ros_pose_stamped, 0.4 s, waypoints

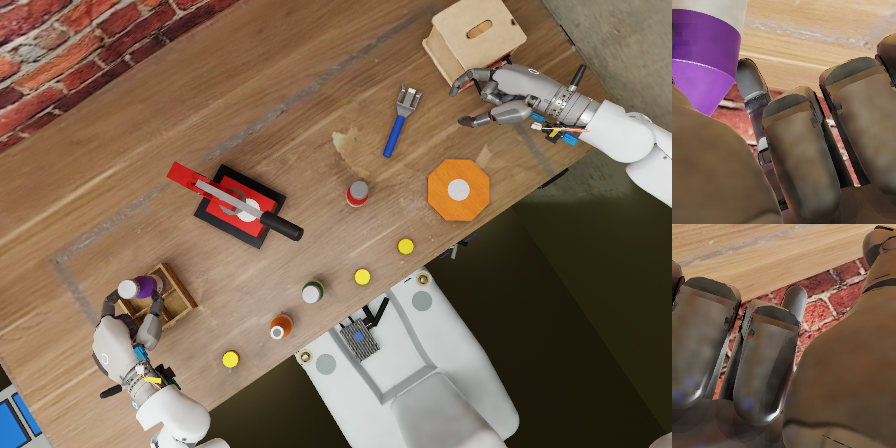R 552 -369 155, 19 71 -68, -93 36 11, 44, tips -69 -135 233, -67 -190 234, -33 -144 134, -12 -146 130, 7 -153 122. L 590 337 110, 43 -37 -83, 65 76 0, 37, tips -56 141 219, -57 190 220, -24 149 122, -4 151 119, 16 156 110. Camera 450 -7 979, 6 -5 -100, -55 -83 1
right_pose: {position: {x: 0.5518, y: -0.3687, z: 0.1550}, orientation: {x: -0.501, y: 0.767, z: 0.268, w: 0.299}}
right_gripper: {position: 0.0436}
right_thumb: {thumb_x: -0.0687, thumb_y: -0.1351, thumb_z: 0.2331}
right_index: {index_x: -0.0668, index_y: -0.1904, index_z: 0.2343}
right_middle: {middle_x: -0.0332, middle_y: -0.1436, middle_z: 0.1338}
right_ring: {ring_x: -0.0125, ring_y: -0.1461, ring_z: 0.1302}
right_little: {little_x: 0.0068, little_y: -0.1528, little_z: 0.1220}
left_pose: {position: {x: 0.5896, y: 0.3372, z: 0.1105}, orientation: {x: 0.330, y: 0.897, z: -0.103, w: 0.275}}
left_gripper: {position: 0.0369}
left_thumb: {thumb_x: -0.0565, thumb_y: 0.1407, thumb_z: 0.2188}
left_index: {index_x: -0.0573, index_y: 0.1902, index_z: 0.2205}
left_middle: {middle_x: -0.0244, middle_y: 0.1485, middle_z: 0.1217}
left_ring: {ring_x: -0.0036, ring_y: 0.1508, ring_z: 0.1185}
left_little: {little_x: 0.0160, little_y: 0.1562, little_z: 0.1101}

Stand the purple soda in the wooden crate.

right_pose: {position: {x: 0.5299, y: -0.4166, z: 0.1375}, orientation: {x: -0.554, y: 0.778, z: 0.195, w: 0.221}}
right_gripper: {position: 0.0377}
right_thumb: {thumb_x: -0.0675, thumb_y: -0.1377, thumb_z: 0.2327}
right_index: {index_x: -0.0655, index_y: -0.1874, index_z: 0.2339}
left_pose: {position: {x: 0.5917, y: 0.3395, z: 0.1098}, orientation: {x: 0.330, y: 0.897, z: -0.103, w: 0.275}}
left_gripper: {position: 0.0006}
